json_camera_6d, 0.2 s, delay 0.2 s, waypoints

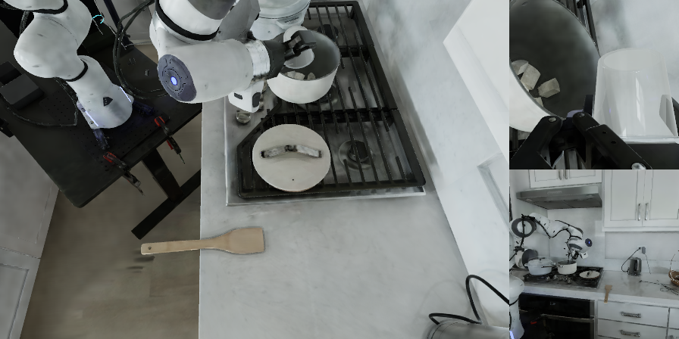R 104 -266 640, 64 -40 66, 61 -25 -75, 62. Camera 705, 0 -46 -89
{"arm": {"position": [0.104, -0.266, 0.640], "rotation": [-0.464, -0.882, -0.084, 0.613, -0.251, -0.749], "gripper": 0.062}}

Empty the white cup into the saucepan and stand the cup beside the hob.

{"arm": {"position": [0.097, -0.203, 0.620], "rotation": [-0.543, -0.833, 0.109, 0.567, -0.459, -0.684], "gripper": 0.022}}
